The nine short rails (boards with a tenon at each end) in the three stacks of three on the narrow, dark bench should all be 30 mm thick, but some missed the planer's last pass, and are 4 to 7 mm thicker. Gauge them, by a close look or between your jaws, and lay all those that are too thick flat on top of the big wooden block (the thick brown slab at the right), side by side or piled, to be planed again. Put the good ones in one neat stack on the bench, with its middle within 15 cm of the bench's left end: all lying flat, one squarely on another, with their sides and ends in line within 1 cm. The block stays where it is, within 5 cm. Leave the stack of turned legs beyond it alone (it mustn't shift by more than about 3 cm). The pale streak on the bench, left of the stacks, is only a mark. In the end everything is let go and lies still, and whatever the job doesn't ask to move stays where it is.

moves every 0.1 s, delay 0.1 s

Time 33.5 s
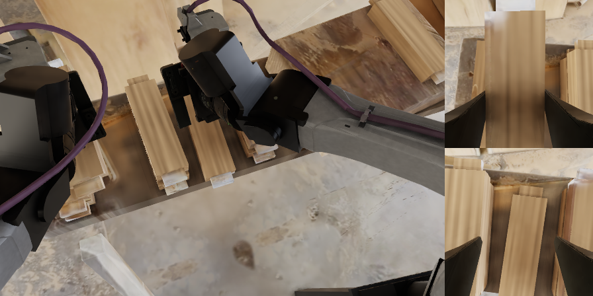C568 R495642325467565569590501543083 L439635310466557575591500541061

R449497488503507505500 L486494494503509502490
R463496493503507505500 L497491497503508501490
R482492501503506504500 L502489500504507500490
R491488505503505504500 L501489500504505500490
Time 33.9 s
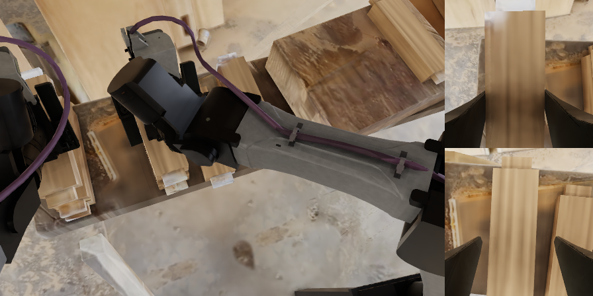C568 R482645320468565569591502541083 L435636308469558575593501537061

R495487505503504504500 L499488499504503500490
R496488504503503503500 L499488499505502500490
R496489503503503503500 L499490499504502500490
R496489503503502502500 L500495500
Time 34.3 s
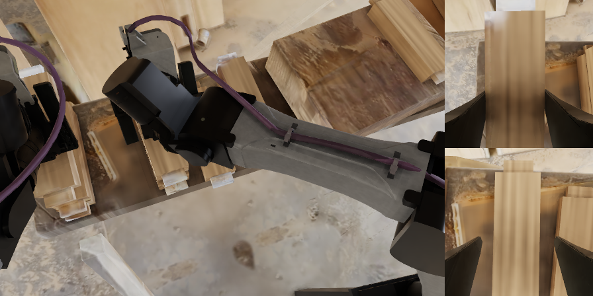C568 R481644321469564570592503538083 L436634308471555578594500534061

R497491502503502502500
R497494501
R498498499
R498498500
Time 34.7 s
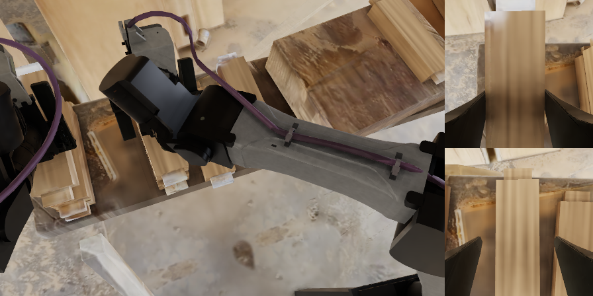C568 R480642321470562572593503537083 L436633308472555579594500534061

hold
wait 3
R500514500498500498500 L499518501494499500490
R500528500497500495500 L499536502489499500490
R501535499497500494500 L499546501486499499490
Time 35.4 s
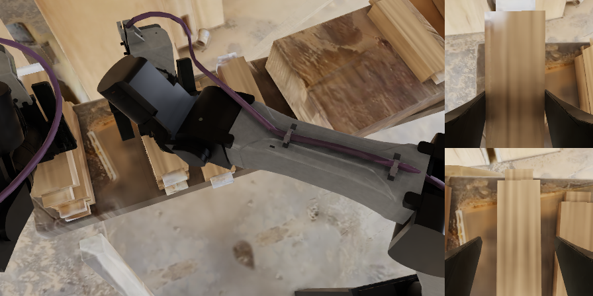C568 R480644321470563572593502536083 L436637309472558577594501533061

R503535499497500493500 L499546499486499499490
R503524499497500495500 L499533498489499500490
R503517499498500497500 L499524499492500500490
R502509499 L499514499495500500490
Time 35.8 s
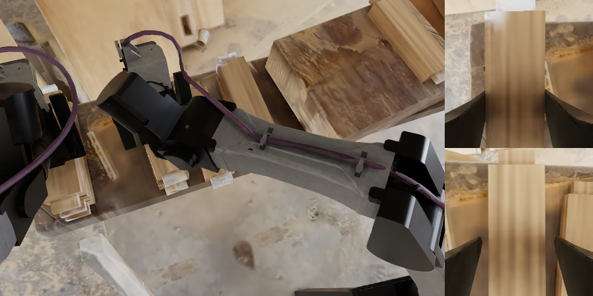C568 R480654321474566570593498536083 L436648308473567569594504533061

R502504499 L499508499
R502503499 L500506500
R502503499 L500505500
R502503499 L500505500
R502503499 L500505500
R502503499499499499463 L500505500498500500523
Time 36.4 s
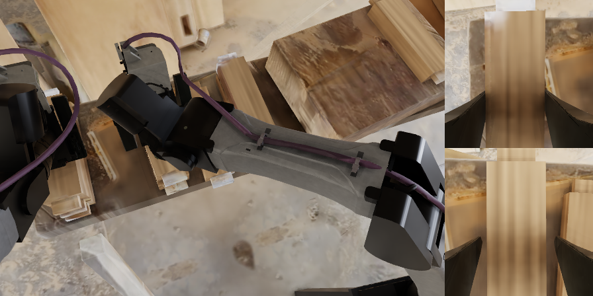C568 R480654321474567570593498536083 L436649308473568568594505533061

R502503499499499499463 L500505500498500500522
R502503499499499499479 L500503500499500500517
R502503499499499499486
R503503499499500499486
